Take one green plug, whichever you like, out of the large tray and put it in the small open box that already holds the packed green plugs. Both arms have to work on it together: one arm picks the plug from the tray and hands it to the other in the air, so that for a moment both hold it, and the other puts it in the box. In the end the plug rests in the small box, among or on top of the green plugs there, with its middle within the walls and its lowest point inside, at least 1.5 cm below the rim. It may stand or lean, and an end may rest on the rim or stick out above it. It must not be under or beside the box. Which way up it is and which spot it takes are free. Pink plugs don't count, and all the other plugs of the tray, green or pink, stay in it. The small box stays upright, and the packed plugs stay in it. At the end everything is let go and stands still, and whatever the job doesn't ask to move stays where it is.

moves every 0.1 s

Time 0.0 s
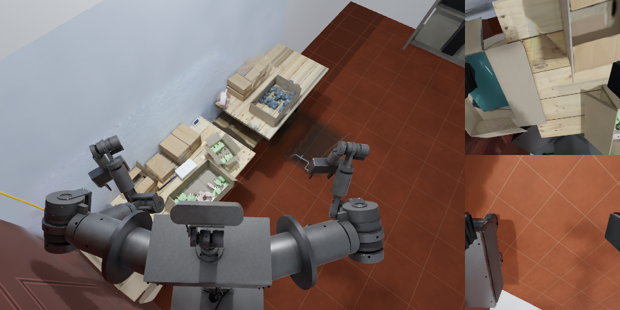C562 R625827394498600498600502503096e634809343 L362827381501600491578505563096e400808347

L502500504501501500500e500500500
L508499516502505501500e501499501
L517497532504510503500e503498502
L529496545507513504500e505496502
L545495553508517504500e506496502
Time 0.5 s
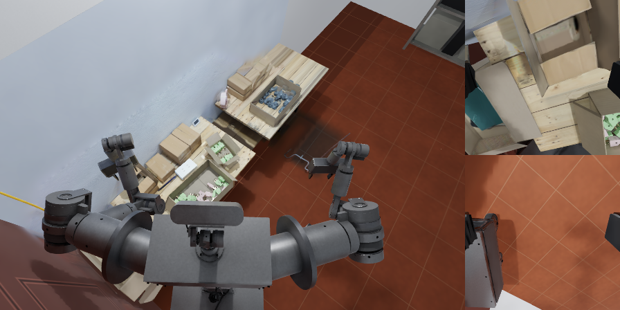C562 R625827394498600498600502503096e634809343 L373826397496600500587504549096e402807347

L562495556508520503500e507494503
L578497553508521502500e509493504
L593501543507522500500e510493503
L605506529505522499500e511492503
L610513512502520499500e512492503
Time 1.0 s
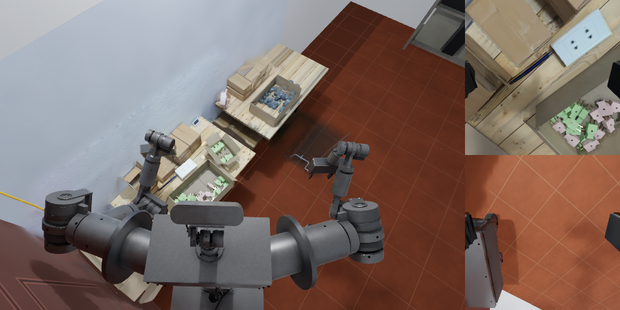C562 R625827394498600498600502503096e634809343 L423827419499599514599500512096e407803349

L609520494500518499500e513491502
L601526478498516499500e513491501
L590531466495514500500e513491501
L575533460494511501500e513491501
L559533458494507502500e512492500
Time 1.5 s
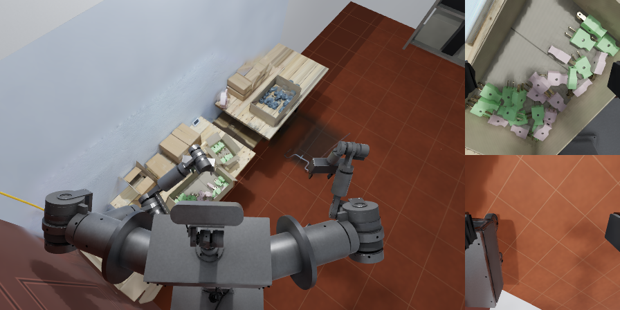C562 R625827394498600498600502503096e634809343 L471843403503600507599498487096e413799349

L544531460494505502500e511494499
L530526466495503502500e509495499
L519519475497501502500e506496499
L510512486498500502500e504497500
L503504495e502498500
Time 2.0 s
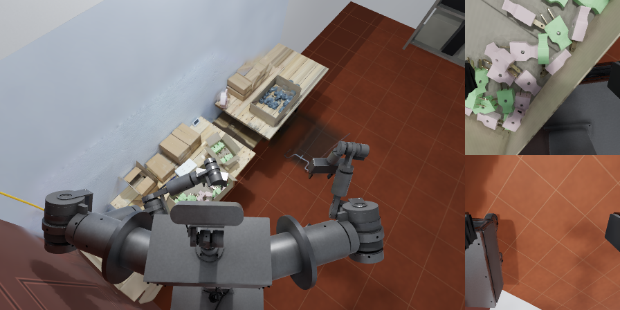C562 R625827394498600498600502503096e634809343 L483853389499600500599501483096e417797348

hold
hold
hold
hold
L501506500500500500483
L501511501500500500483
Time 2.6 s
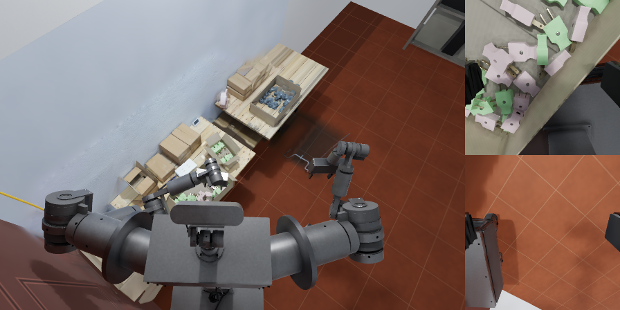C562 R625827394498600498600502503096e634809343 L484855389499600500599501483083e417797348

L500513501500500500476
L499513501500499500481e493501506
L499513501500499500476e492500508
L499513503501500500480
L500513501500500500475
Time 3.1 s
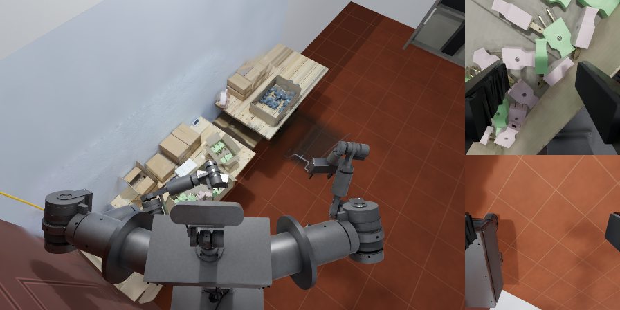C562 R625827394498600498600502503096e634809343 L484862390500600500599500484042e414797350

L499513500500499500480
L499513501500499500492
L500513501e496498507
L500513501e496497508
L498513503
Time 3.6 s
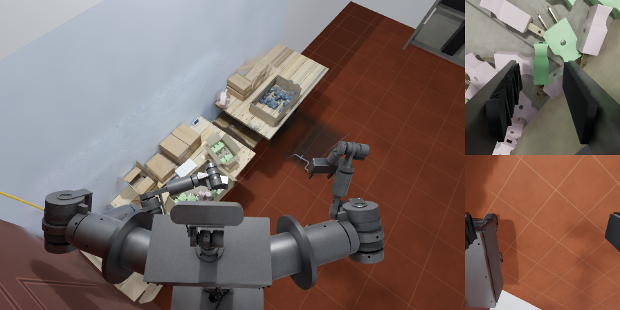C562 R625827394498600498600502503096e634809343 L484869390500600500599500485029e413797351

L499512501
L500512500
L500513500
L500512499
L500510499e498498505
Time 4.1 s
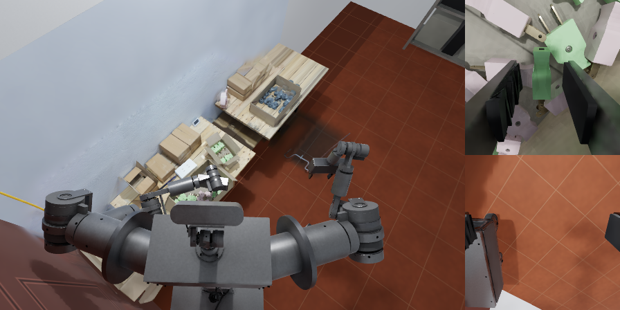C562 R625827394498600498600502503096e634809343 L484875390500600500599500485029e413797350

L500510500e497497506
L498508502
L499507500
L500506500
L500505500
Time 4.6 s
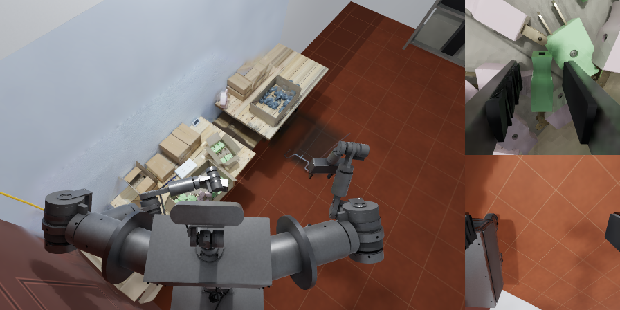C562 R625827394498600498600502503096e634809343 L484879390500600500599500486029e413797352

L500503500
L500502499
L500501499500500500484e497498506
L500500500500499500484e497498506
L499500502501500501494
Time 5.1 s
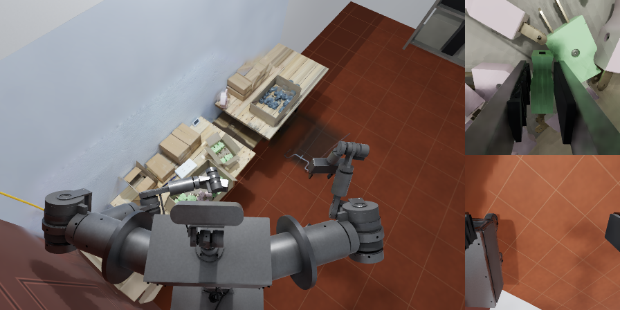C562 R625827394498600498600502503096e634809343 L484880390500600500599500486016e412796353

hold
hold
hold
L499494500
L499488500
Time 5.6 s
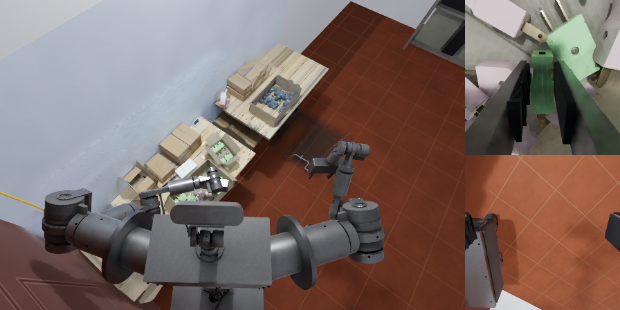C562 R625827394498600498600502503096e634809343 L484878390499600500599501485016e412796353

L500478501
L501470501
L500466504497495494500
L500464508494491488500e475502516
L497463517493490487500e474499518
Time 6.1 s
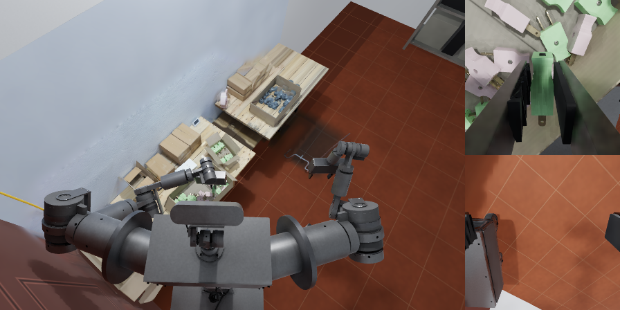C562 R625827394498600498600502503096e634809343 L484861392511599494599489494016e405796358

L494462524494490488500
L493462529494490488500
L493464533493490487500
L493467534494490487500
L493470533494490488500
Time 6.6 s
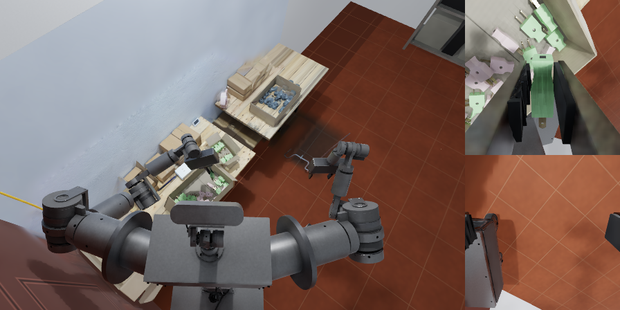C562 R625827394498600498600502503096e634809343 L480842409536592486593467516016e396794367

L496484518489476496500
L498496505484463504500
L501500499482460506500
L501500499482460506500
L501500499482460506500
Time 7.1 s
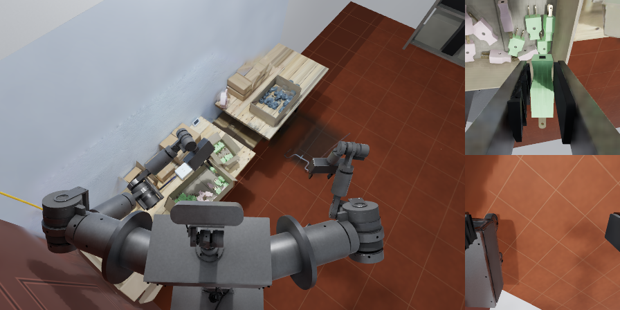C562 R625827394498600498600502503096e634809343 L479840412539591485558488580015e399795365

L502500499482460506500
L502500499490478503500
L501500499498497500500
hold
hold
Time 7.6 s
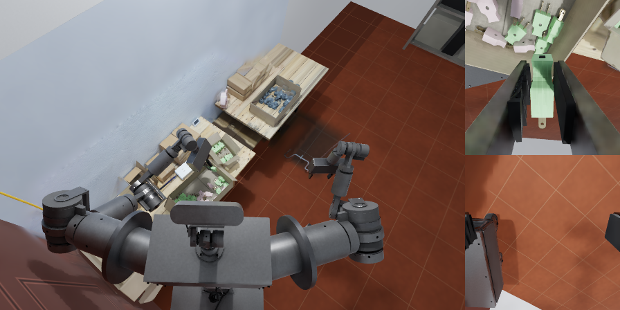C562 R625827394498600498600502503096e634809343 L479840412540590485535500594015e401795363

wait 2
R496502502500499501500e498501500
R486507508502495502500e491502499
R471514515503489504500e481505497
R456520520504484506500e472506496
R441524524506481507500e465507493
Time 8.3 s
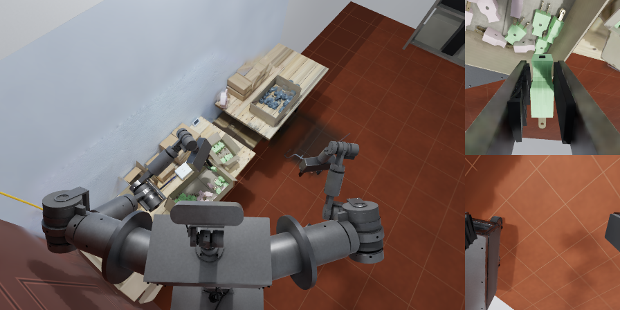C562 R611834403491600503597508522096e625811341 L479840412540590485535500594015e401795363

R426525524508478509500e460507491
R413525523510476510500e455506488
R403523520511475511500e451504486
R393518514512474512500e449501485
R387512508513475512500e449498483
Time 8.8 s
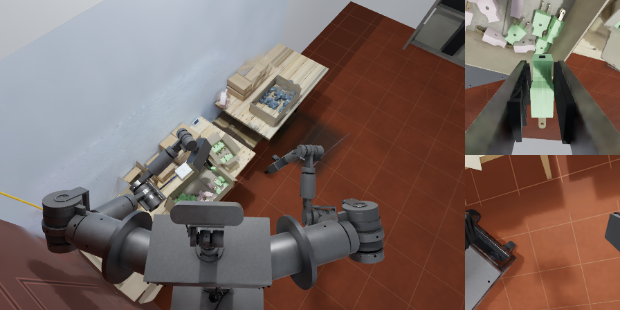C562 R560845416468593516574514566096e600813335 L479840412540590485535500593015e401795363

R386506501513477512500e450496482
R387500494513479512500e452493481
R393493489513481511500e456492480
R403488486513483510500e461491481
R416486484512486509500e467491482
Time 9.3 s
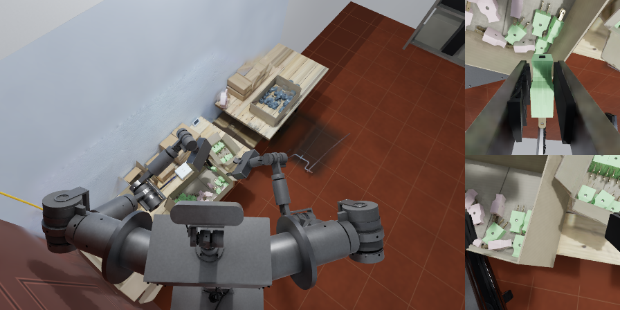C562 R504843413444579523543505590096e577809326 L479840412540590485535500593015e401795363

R432486484509490508500e473491485
R451488487506493506500e481493489
R471493492504496503500e489496494
R489497497e496498498
R498499499
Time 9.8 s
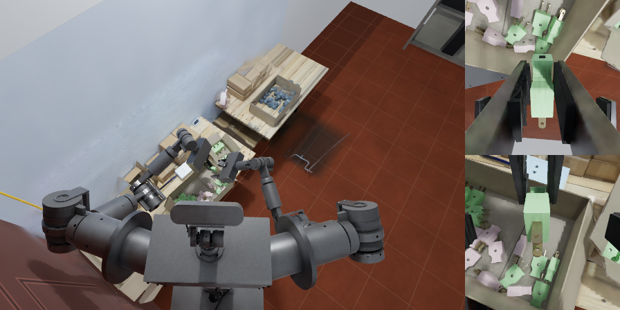C562 R486839409436573524535500594096e569807322 L479840412540590485535500593015e401795363

hold
hold
hold
R500501499500500500460
R499502499500500500460
R499502499500500500471
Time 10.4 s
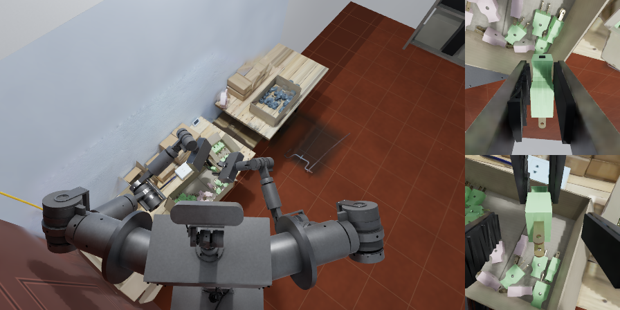C562 R486839409436573524535500594055e570807322 L479840412540590485535500593015e401795363

R499502499500500500482e508504506
R499502499500500500493e510504507
R500503500
R499503499
hold
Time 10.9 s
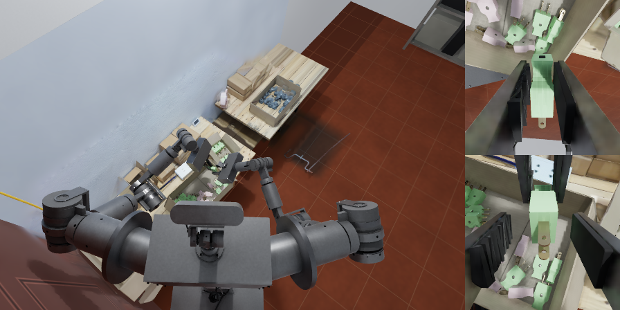C562 R485840409436573524535500594043e572808323 L479840412540590485535500593015e401795363

R500501500
R499501501e507502507
R498502501e508502508
R500503501
R500501500500500500471
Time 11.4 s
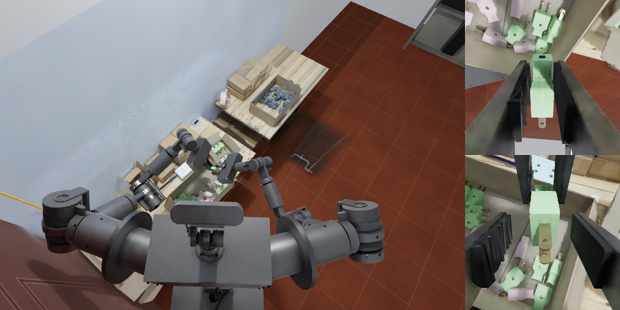C562 R484841409436573524535500594034e574809325 L479840412540590485535500593015e401795363

R500500500500500500471
R500501500500500500490
hold
hold
hold
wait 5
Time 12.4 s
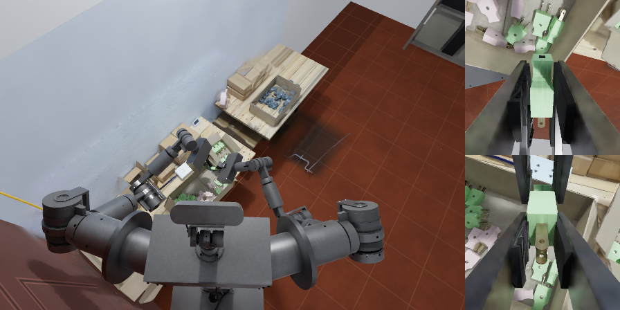C562 R484841409436573524535500594016e574809325 L479840411540590484536500593015e401795363

L500500500500499500521
L500500500500499500521
L500500499500500500506
hold
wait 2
L498495501
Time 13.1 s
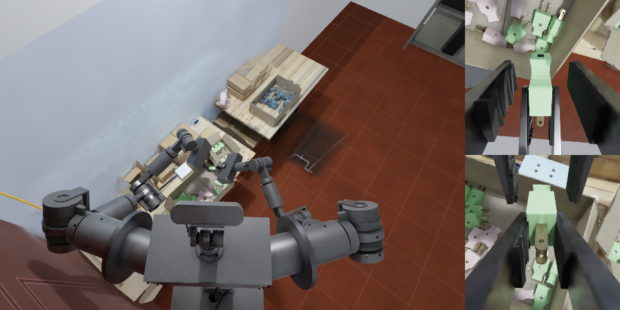C562 R484841409436573524535500594016e574809325 L479839411540590485535500594036e401795363

L496491502
L494485503
L492480503
L489473501
L486467499
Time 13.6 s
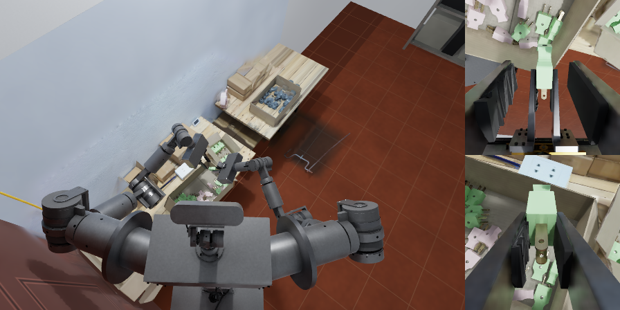C562 R484841409436573524535500594016e574809325 L474829412540590484535501594037e400794366

L485464494
L485463489
L488470489
L491477491
L496488495
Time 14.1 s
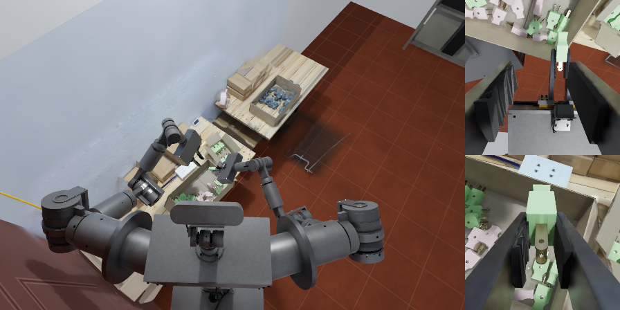C562 R484841409436573524535500594016e574808325 L468813407540590485535500594037e399793368

L500497499
hold
hold
R502503508499503499500e499498504
R508513529498510498500e497495510
R514524552498519498500e494492517
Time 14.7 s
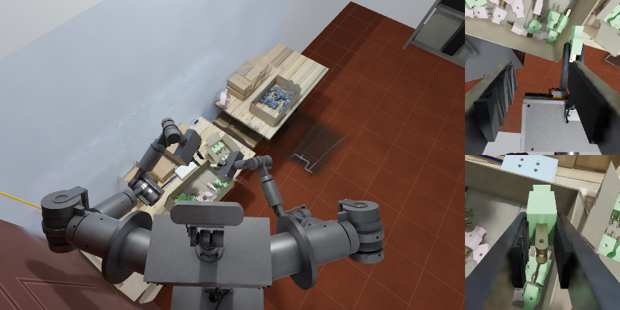C562 R487846418441575530546500589016e573807328 L468813407540590485535500594037e399792368

R520531565498524498500e493489522
R523533566498525498500e492486526
R521529560499524498500e491484526
R517523550500520499500e492484523
R511516535501514500500e494487518
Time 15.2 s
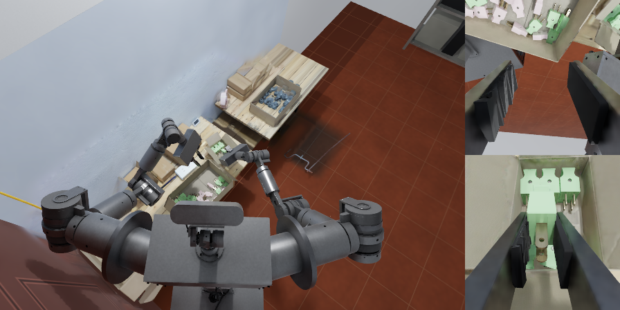C562 R499861449460577550578500563015e570800339 L468813407540590485535500594037e399792368

R505508520501508501500e497492511
R501503507e499497505
hold
hold
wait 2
R499505501
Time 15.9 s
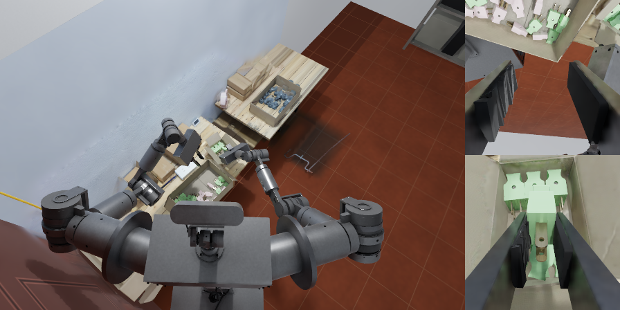C562 R499863452462576552581500559015e569799342 L468813407540590485535500594037e399792368

R498510503
R499512503
R499512503
R498513503
R498512503
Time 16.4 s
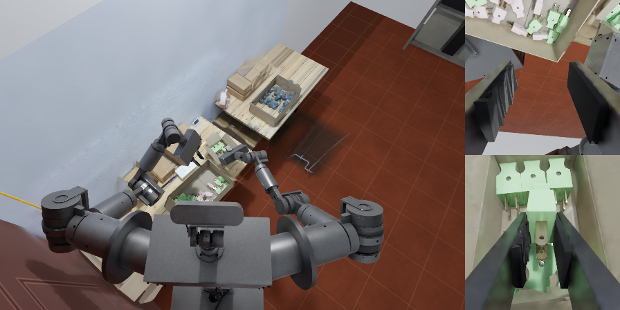C562 R498870454462576552581500559015e570797346 L468813407540590485535500594037e399792368

R499510502
R499509502
R499508502
R499506502
R499504501
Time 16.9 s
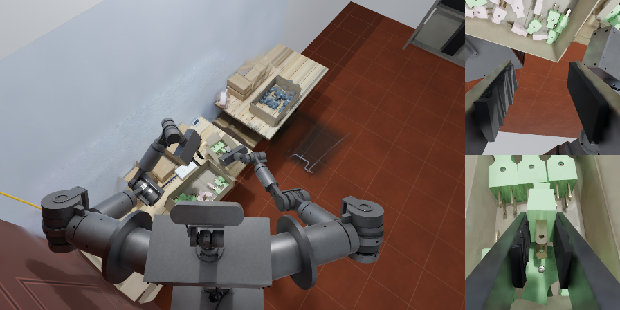C562 R498874454462576552581500559015e570795349 L468813407540590485535500594037e399792368

R499503501
R500502500499500500509
R500500500499500500509
hold
hold
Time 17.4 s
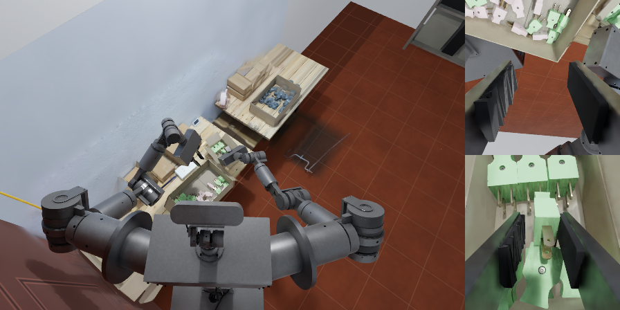C562 R498874455462577552581500559024e570795349 L468813407540590485535500594037e399792368

hold
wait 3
R502496498
R503491497
R504483493
R506477490
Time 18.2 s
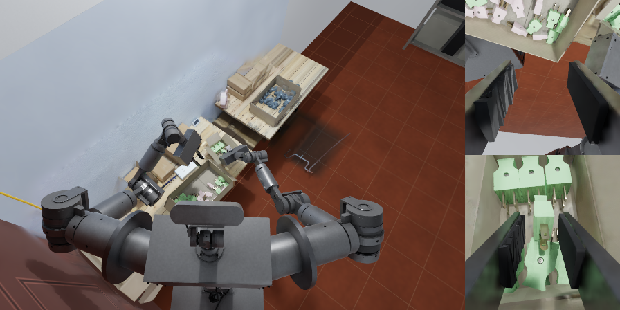C562 R499869453462577552581501559024e570798345 L468813407540590485535500594037e399792368

R509468487
R511461485e506514479
R510461485e507512484
R511463487
R508471489
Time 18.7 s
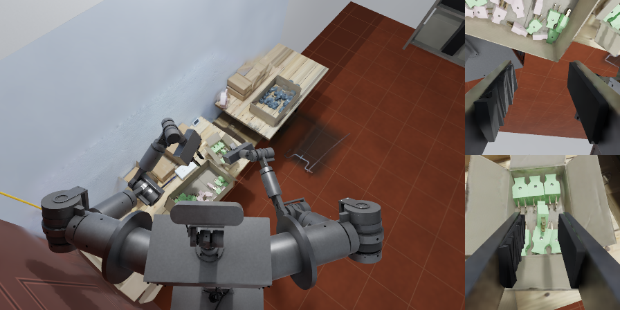C562 R505849445462577551581501559024e571803335 L468813407540590485535500594037e399792368

R506478491
R503489496
R500497499
hold
hold
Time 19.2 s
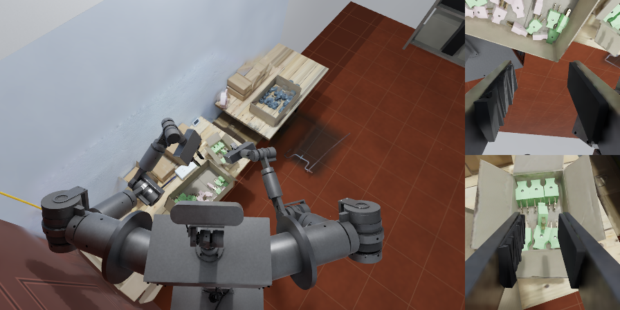C562 R506845444462577552581501559024e571804334 L468813407540590485535500594037e399792368

hold
hold
hold
hold
hold
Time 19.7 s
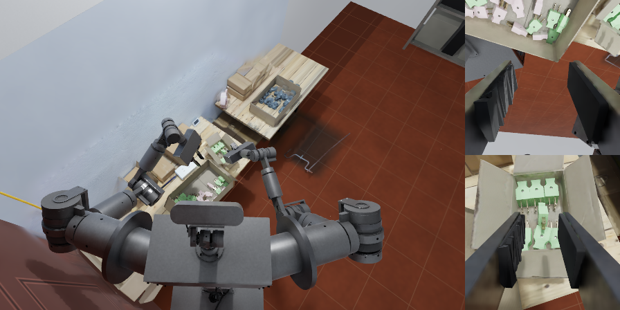C562 R506845443462577552581501559024e571804334 L468813407540590485535500594037e399792368

hold
hold
hold
hold
hold
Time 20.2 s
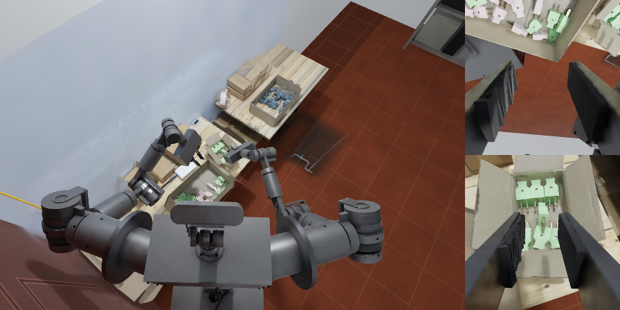C562 R506845443462577552581501559024e571804334 L468813407540590485535500594037e399792368

done
